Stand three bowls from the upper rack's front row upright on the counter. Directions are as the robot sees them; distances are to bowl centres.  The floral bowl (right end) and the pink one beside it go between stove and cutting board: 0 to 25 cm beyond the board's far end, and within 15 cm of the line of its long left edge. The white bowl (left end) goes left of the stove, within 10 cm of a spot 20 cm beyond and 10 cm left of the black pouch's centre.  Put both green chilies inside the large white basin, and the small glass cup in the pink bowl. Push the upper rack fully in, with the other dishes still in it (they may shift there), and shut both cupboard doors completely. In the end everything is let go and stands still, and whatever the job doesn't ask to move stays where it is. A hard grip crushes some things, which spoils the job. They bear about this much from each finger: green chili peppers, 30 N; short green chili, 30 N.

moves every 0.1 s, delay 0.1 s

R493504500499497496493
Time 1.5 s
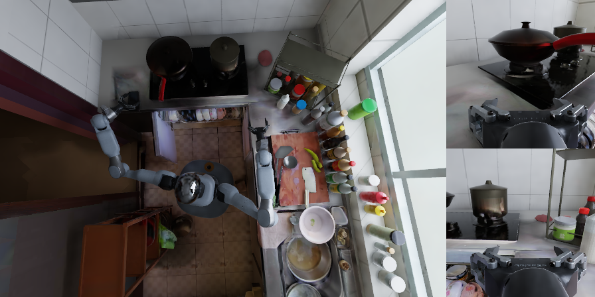C579 R553815363493524597600500507102e560794200 L335825408563529572576499435102e311841273

R487509501497495492494
R474517501494490485481
R463524502492486479484
R460527502491485478474
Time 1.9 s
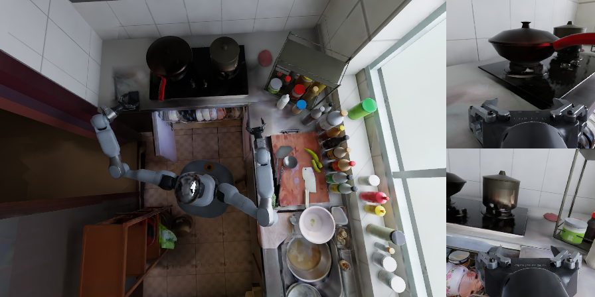C579 R546819363487530594597484518088e558790202 L335825408563529572576499435102e311841273

R459528502490484477482
R459528502490484477474
R460527503491485477482
R463533506491485476477
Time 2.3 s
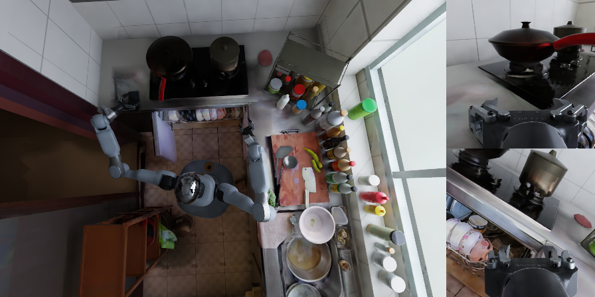C579 R530829364480548585580457543059e552780210 L335825408563529572576499435102e311841273

R463539508491484476485
R469551514491485478485
R475558518491486480491
R482565521491488482494
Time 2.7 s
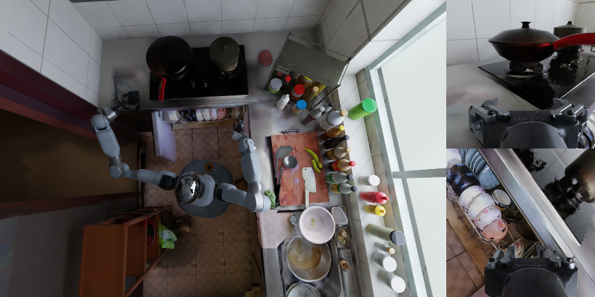C579 R516845368481563575550441563037e543770226 L335825408563529572576499435102e311841273

R487565523493489484500
R490567522493490485500
R491567522493490486500
R491566523493490486500
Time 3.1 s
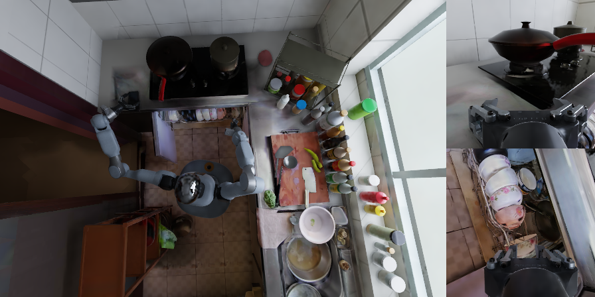C579 R511870378487573567525437574033e535767251 L335825408563529572576499435102e311841273

R492566523493490486500
R492562523494491487500
R493559522495493489500e495530555
R495549521496495493500e507533544
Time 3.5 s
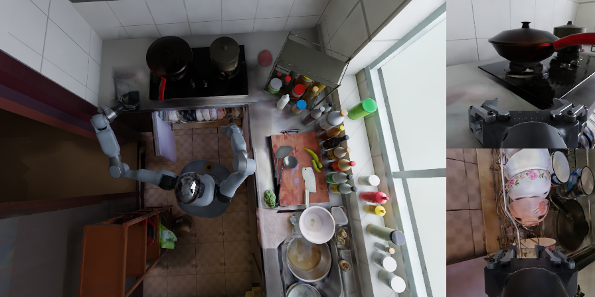C579 R508894387494580559502441580033e527773276 L335825408563529572576499435102e311841273

R494541520498498498500
R498529516
R498522512e511522517
R499511507e512515508
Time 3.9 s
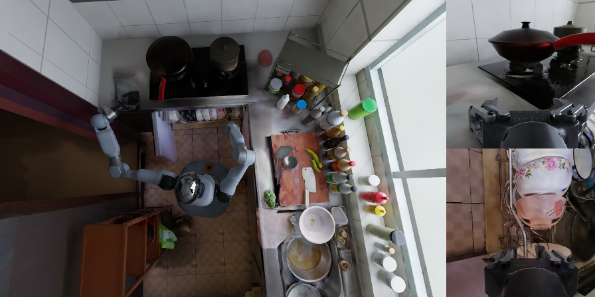C579 R507908395496582557497442582033e528783289 L335825408563529572576499435102e311841273

R498505502
hold
hold
hold
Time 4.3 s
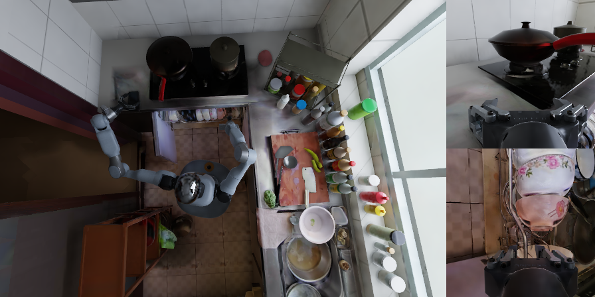C579 R506910396496582557497443582033e531786291 L335825408563529572576499435102e311841273

R501500500500500500467
R501500500500500500467
R500500500500500500479
R500500500500500500492e513507498
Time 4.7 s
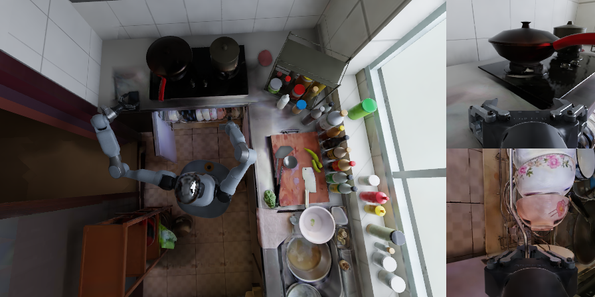C579 R506910396496582557497443582008e531786290 L335825408563529572576499435102e311841273

R501500491500500500492e518505493
R500500482500500500492
R502500465
R502500453
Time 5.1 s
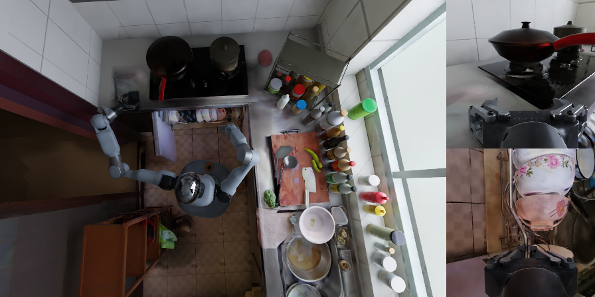C579 R506910392496581558497442581008e536786288 L335825408563529572576499435102e311841273

R502500447
R503500448
R503500448
R503500448
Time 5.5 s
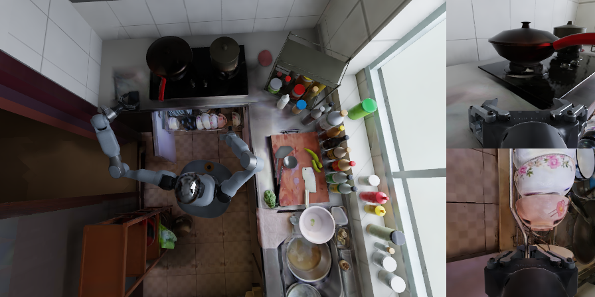C579 R507910373496582558496442581008e541781277 L335825408563529572576499435102e311841273

R503500449
R503500450
R503500459
R502500469
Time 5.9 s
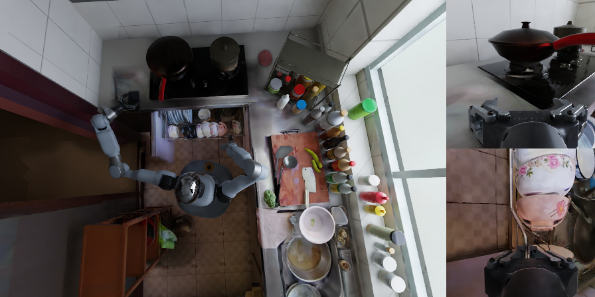C579 R508910352496582557496443582008e545778266 L335825408563529572576499435102e311841273

R501500484
R501500494e497496497
Re496497500
hold
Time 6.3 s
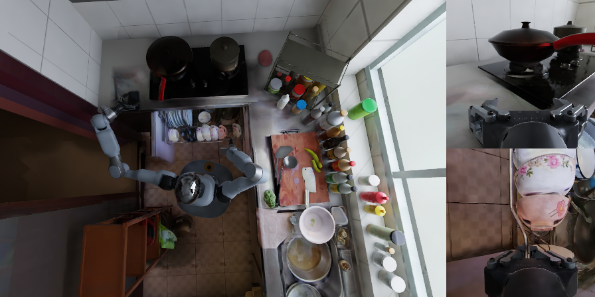C579 R509910348496582557497443582008e546777262 L335825408563529572576499435102e311841273

hold
hold
R501500499500500500521
R501500500500500500521
R501492495500500500517
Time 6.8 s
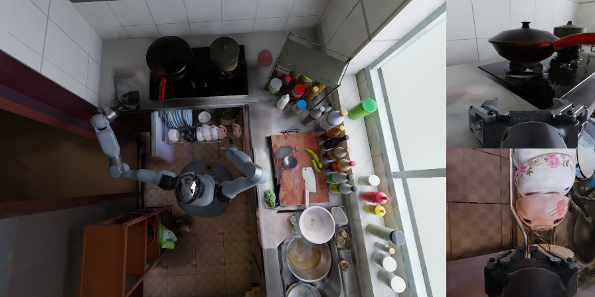C579 R509910348496582557497443582017e545776262 L335825408563529572576499435102e311841273

R500483489500500500505
R501478501509507498500
R502477515518514495500
R497486519520516494500e482507547
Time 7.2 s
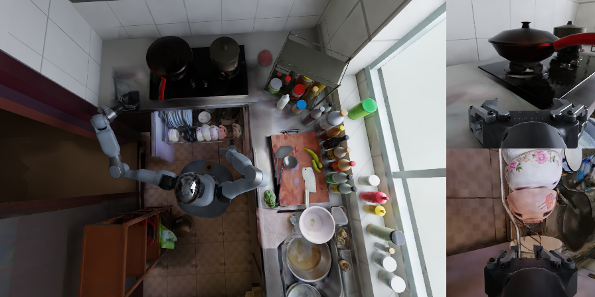C579 R512902349505576565502435576027e545775260 L335825408563529572576499435102e311841273

R495493522520516495500e470514569
R497495525520516492500
R496497527520517493500e453533580
R498505532515512496500e453527562
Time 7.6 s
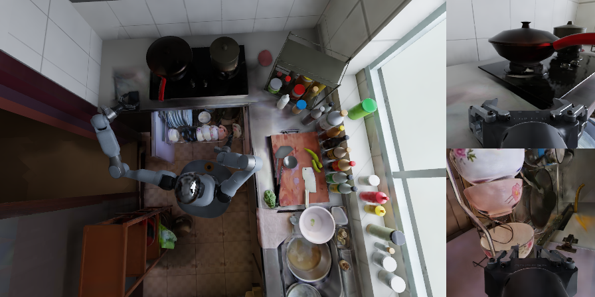C579 R515896359531550580512414549027e536782281 L335825408563529572576499435102e311841273

R502512535509505497500
R513512530504504498500
R513514525
R511511522
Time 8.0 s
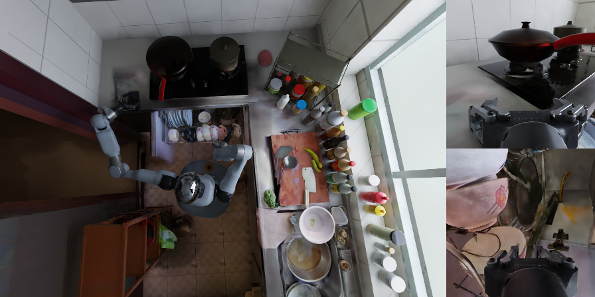C579 R517899371540539583513408538027e525790297 L335825408563529572576499435102e311841273

R511510519
R506506510
R503502503
hold
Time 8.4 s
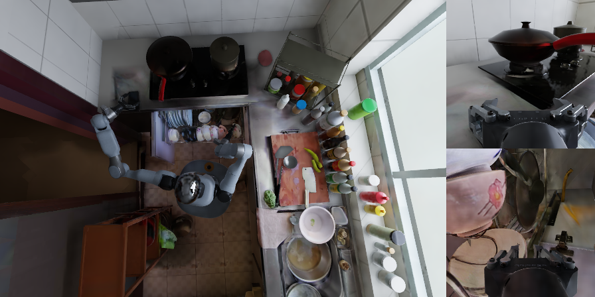C579 R519902377540539583512408538027e525793299 L335825408563529572576499435102e311841273

hold
R501501500500500501472
R501501500500500501472
R501499501501500500483
